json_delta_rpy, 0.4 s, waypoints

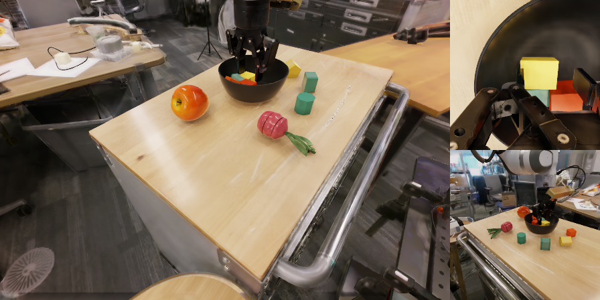R 644 -61 44, 0 -2 -100, -99 15 0, 56. Camera 352 387 299, 46 -54 -70, -78 -63 -3

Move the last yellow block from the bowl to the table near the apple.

{"arm": {"position": {"x": 5.5, "y": -2.0, "z": -11.1}, "rotation": {"roll": 0.0, "pitch": 0.2, "yaw": -0.1}}}
